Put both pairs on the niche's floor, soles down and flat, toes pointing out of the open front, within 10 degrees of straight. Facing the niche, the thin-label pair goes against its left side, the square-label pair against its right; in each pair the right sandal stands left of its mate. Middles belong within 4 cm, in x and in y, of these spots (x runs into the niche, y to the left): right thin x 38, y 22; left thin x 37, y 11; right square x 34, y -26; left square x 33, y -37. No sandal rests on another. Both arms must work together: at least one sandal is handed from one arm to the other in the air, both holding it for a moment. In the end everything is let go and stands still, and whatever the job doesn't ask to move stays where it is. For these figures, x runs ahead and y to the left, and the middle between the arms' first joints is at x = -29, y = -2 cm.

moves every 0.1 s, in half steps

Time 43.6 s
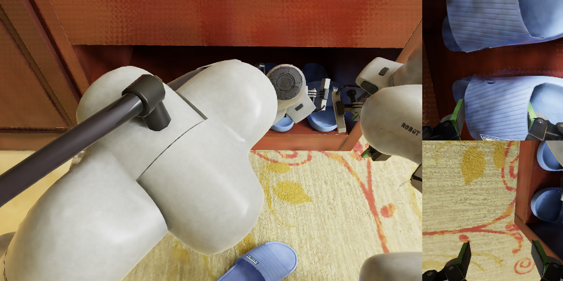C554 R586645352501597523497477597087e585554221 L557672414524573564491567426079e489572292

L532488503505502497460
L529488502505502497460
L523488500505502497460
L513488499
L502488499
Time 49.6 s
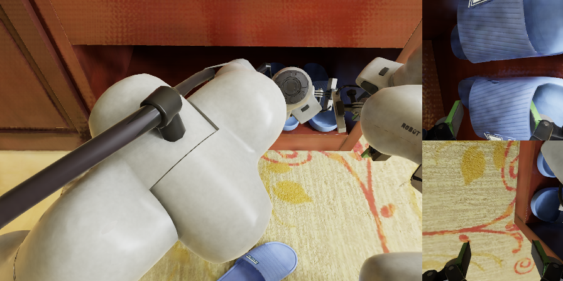C554 R586645352501597523497477597087e585554221 L561670414526570566491570429087e491574290

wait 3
L495492488
L492480479
L487474467
L482470455496500499500
L453470439487504501500
L427472429479508500500
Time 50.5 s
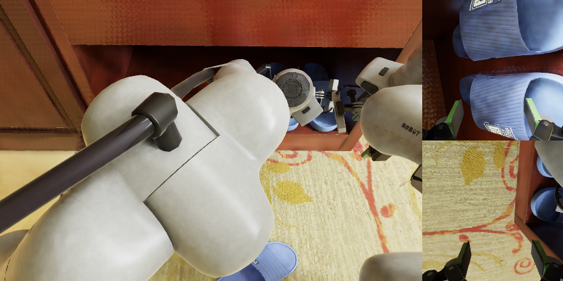C554 R586645352501597523497477597087e585554221 L559667411526570566492570429087e489570287

R490508491496504501500 L389474424472510502500
R483516480489508501500 L366474417468516503500
R460532459475516501500 L353470418469518506500
R442546442465524500500 L353464418471518506500
R421560429454530501500 L357462417475516507500
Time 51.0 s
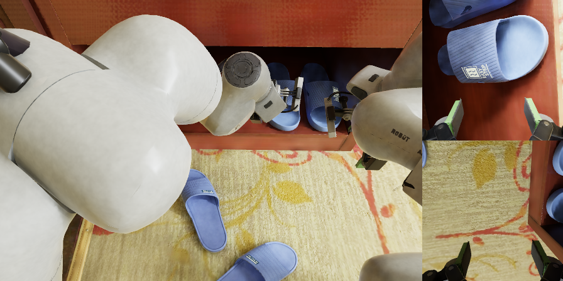C554 R582650345503599513506487599087e585554221 L535666402527581552489557418087e467555290

R406572423447534503500 L362464416475516507500
R399580423440538506500 L364468417477514506500
R395584424438540507500 L366470417479512507500
R390582427436542504500 L359468418481510507500
R386580425434544504500 L356466417483508508500
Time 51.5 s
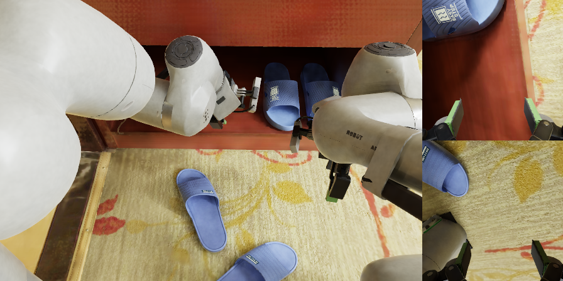C554 R567663327502598481531517594087e584548232 L508664392526588539485544411087e448546282

R384576425435544502500 L350462413486508506500
R383574422435546502500 L349458410486508506500
R382572418437548501500 L343456409488506507500
R381570414438550499500 L343454411488506507500
R389570416444548498500 L343452411490504505500e446490357
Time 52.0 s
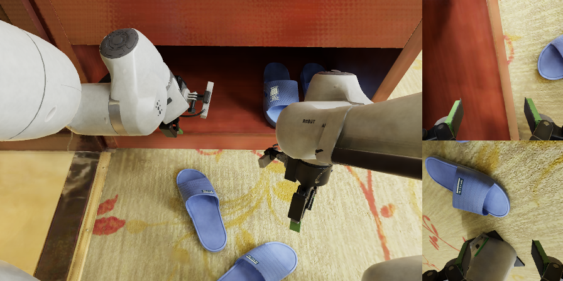C554 R550676310493587451557544569087e581541255 L478661379522593531484534407087e437541265

R396570420449544498500 L345450411491506508500e455498354
R418564439463532498500 L342448413495506509500
R435560458475522499500 L346446414497506512500
R452544480485514502500 L345444416498508514500
R462528493491508504500 L343442417500508515500
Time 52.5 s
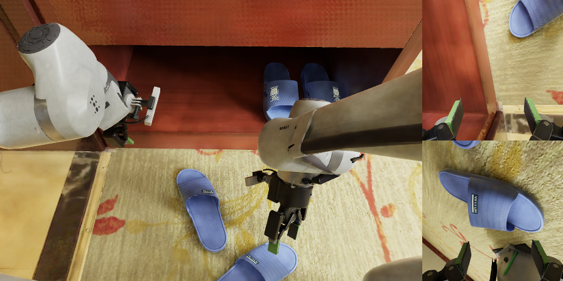C554 R541685299487577438568553551087e578541271 L448655367518595525485528405087e430541245

R468516501493506504500 L349440423500510515500
R472512504494506505500 L359442426502510515500
R471510506494506505500 L389450439502510515500
R472510504494504505500 L414458450502510513500
R476510503494502505500 L449470467503510511500
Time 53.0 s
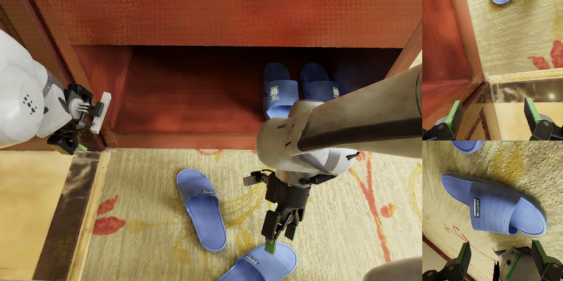C554 R539686300485576437568554549087e578541273 L426648357514596525483527405087e429545230

R483510501 L471478477502508509500
R492510500 L484484483502508509500
R498506499 L487486486500508508500
L487484486500508508500
L487484486502508509500
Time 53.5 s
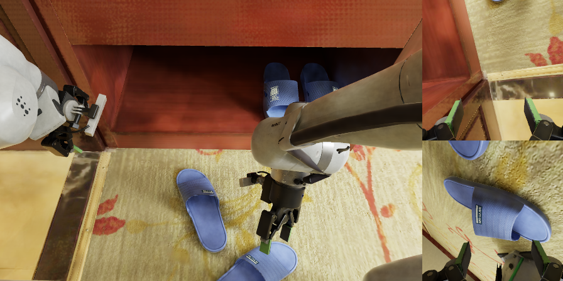C554 R537688300484574435568556547087e577541278 L425647356513596525481527406087e429546228

R504496501 L489484488502506507500
R504496501 L492486491503504505500
R504496501 L497492495
R504496501
R504496501
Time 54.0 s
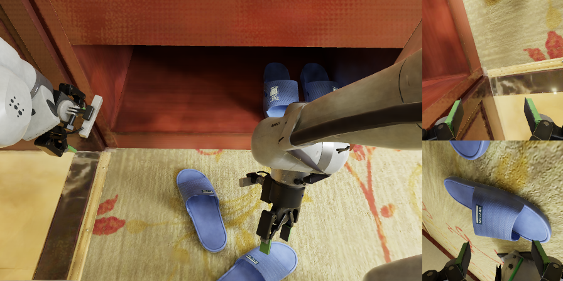C554 R537688300484574435568556548087e577541278 L423645355511596526478527406087e430547225

R504496501 L502504501
R504496501
R504496501
R504496499
R504496499
R503496497
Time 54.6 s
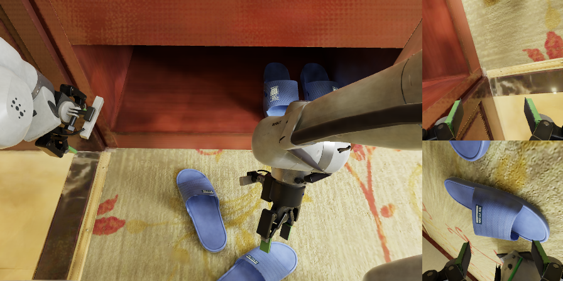C554 R537687301484575436568556548087e577541278 L424645354511596525478527406087e430547225

R504498495
R504500493
R502500492
R501500496
hold
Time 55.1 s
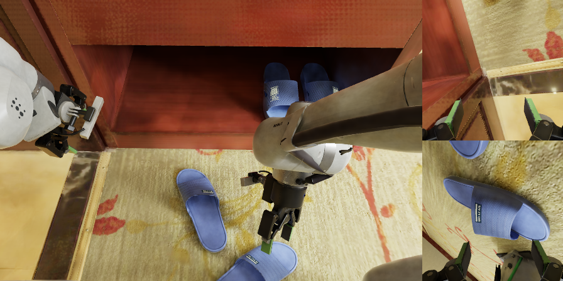C554 R537687300484575436568556548087e577541277 L424645354511596525478527406087e430547225

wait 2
R495510488
R490520478502500501500
R489532468
R488544463
R487544465
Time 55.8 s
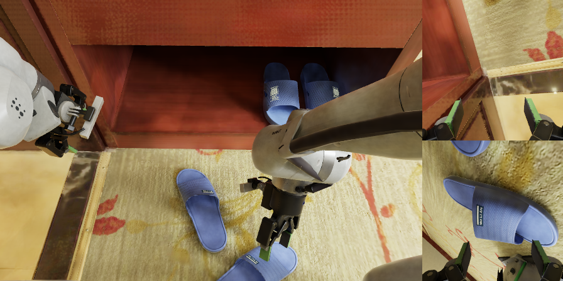C554 R536690296482575437568556548087e577541276 L424645355511596526478527406087e430547225

R487542467
R484534475
R483528480
R480522482
R478518483
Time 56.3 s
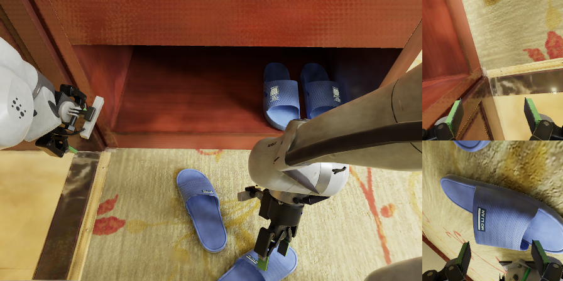C554 R535692292483576437568555548087e576541276 L424645355511596525478527406087e430547225

R480518484
R484520485
R486526483
R487532482
R488536478
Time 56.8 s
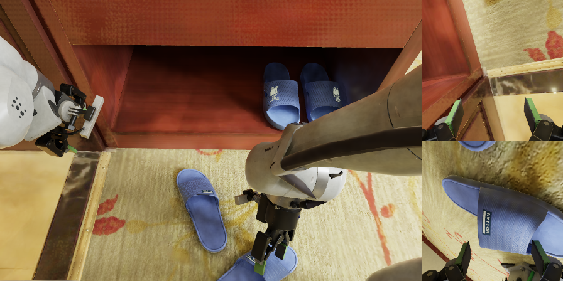C554 R533693290483576438568555549087e575541276 L423645355511596526478527406087e430547225

R488540478
R490540478
R489540480
R490534485
R491528487
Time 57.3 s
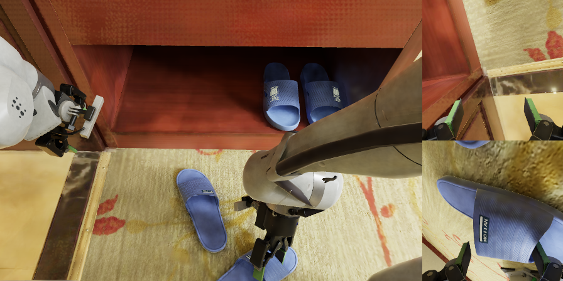C554 R533696287483576438568555549087e574542279 L423645355511596526478527406087e430547225

R490522491
R490520493
R490518493498498499460
R490518493498498499460
R490516493496498499460
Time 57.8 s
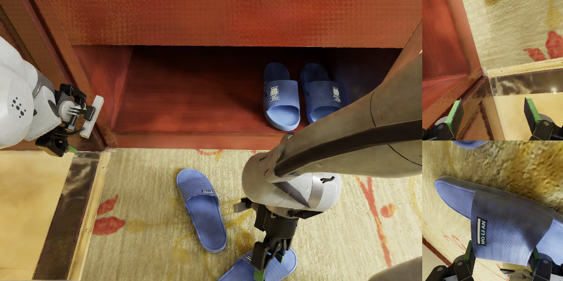C554 R533697287483576438568555549072e573542280 L423645355511596526478527406087e430547225

R492512493496500499460
R492512493496500499460
R492512493496500499460
R492512493
R492512493
R492512493
R492512493
R492512493
R492512493
R492500493
R492486493
R484466506498506499490
R474444519498512499490
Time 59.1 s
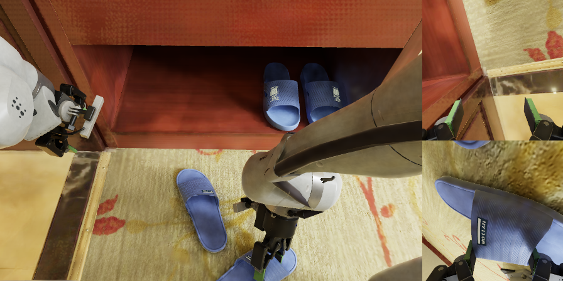C554 R532696287482576438568555548071e574542279 L423645355511596526478527406087e430547225

R466436532500518500490
R464432544504522501490
R477444535504518501490
R489458522502512501490
R497470510499508498490
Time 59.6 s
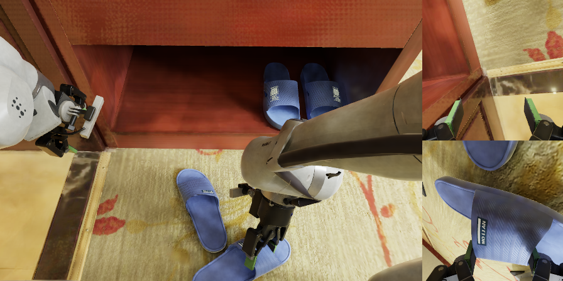C554 R527690293477577441571555544071e576541272 L423645355511596525478527406087e430547225

R501478502497506497490
R502482501496504499490
R502482501
R501484502
R501486504
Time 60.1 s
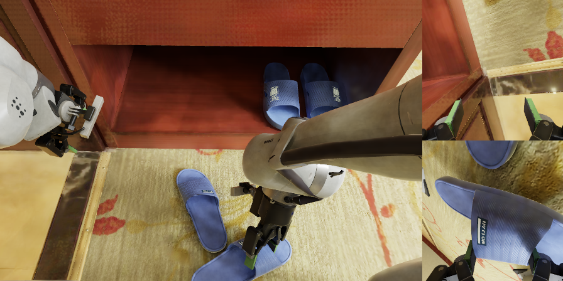C554 R527688292476576440572556542071e576541271 L423645355511596525478527406087e430547225

R501492504
R503496503
hold
R504504499
R504504499
R504504499
R504504499
R504504499
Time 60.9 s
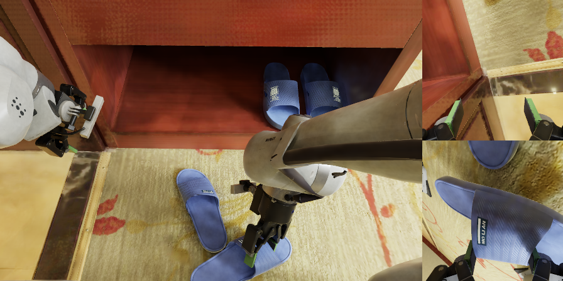C554 R527687293475577441572556542071e577541269 L424645355511596525478527406087e430547225

R504504499
R502504499
R502504499
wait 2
R490496514502508499490
R480488527504516499490
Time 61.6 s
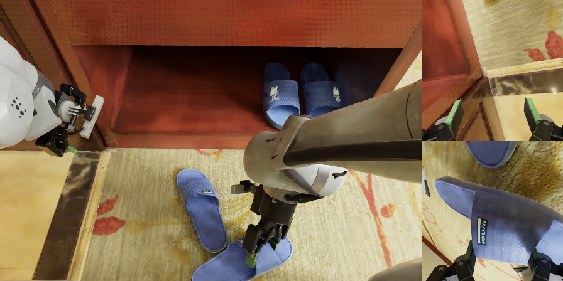C554 R527687293476577441573555541071e577541269 L424645355511596525478527406087e430547225

R457474561510530501490
R437458590516542503490
R415444615522556504490
R405436629524564503490
R401434632525570501490
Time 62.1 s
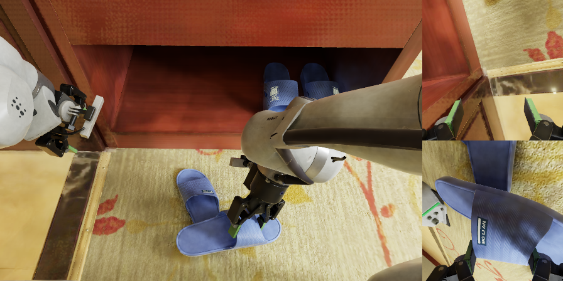C554 R517681310463581456583551523071e578541267 L424645355511596525478527406087e430547225

R401436632523570500490
R398444629520572502490
R395450626516572501490
R395458624512572501490
R394464623510572503490
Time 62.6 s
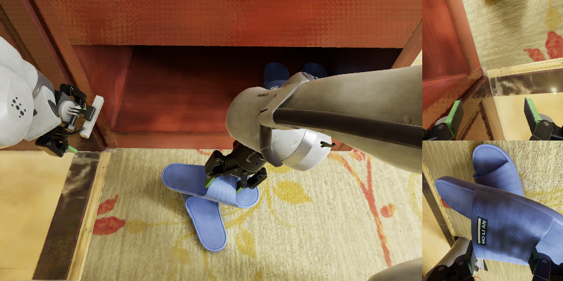C554 R502671334451586486587548490071e577541265 L424645355511596525478527406087e430547225

R391476627505572506490
R390486628502572507490
R391496633499574510490
R392502635498574514490
R395504638497574516490
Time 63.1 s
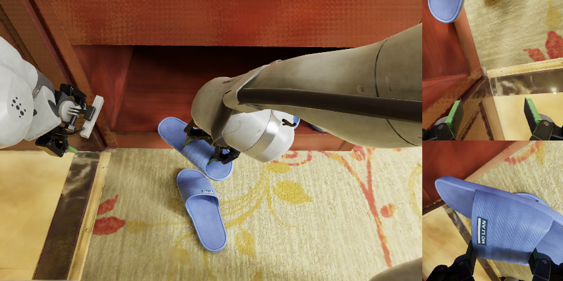C554 R488667358449585512573550454071e572542278 L424645355511596525478527406087e430547225

R397506639497572518490
R403506641498572520490
R407506642498570520490
R414508646500568521490
R421508650502566521490
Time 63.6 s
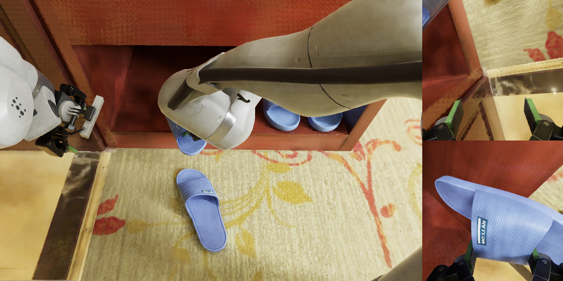C554 R475666384450580534540556427071e563550297 L424645355511596525478527406087e430547225

R428510654504562522490
R432510657505560520490
R442516642505548518490e404580551
R451520627507540512490
R460526588508526509490
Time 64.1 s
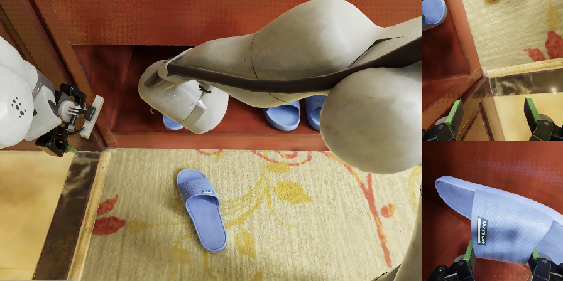C554 R468669409456575549510559420071e550561307 L424645355511596525478527406087e430547225

R469532556507518506490e465554542
R476530526505510506490e488540542
R482526511503508505490
R484514506503504505490
R484504506
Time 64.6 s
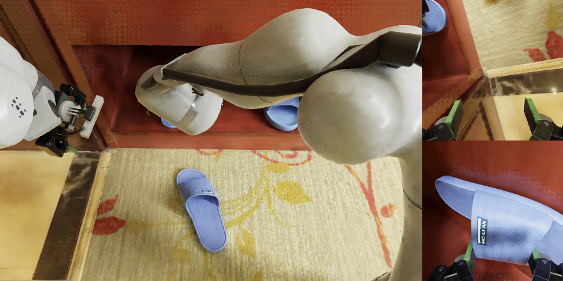C554 R467674414457574552504559419071e547567313 L424645355511596525478527406087e430547225

R484498504
R482500503
R483500501504500499516
R483502501504500499516
R485502500504500499516
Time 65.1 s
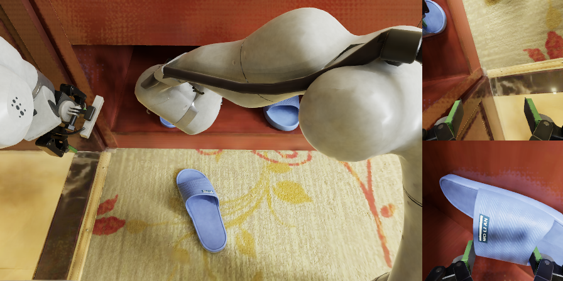C554 R466673414456573552504560420080e548567314 L424645355511596525478527406087e430547225

R489502501504500499512
R494506498
R499506498
R502506499
R504502499
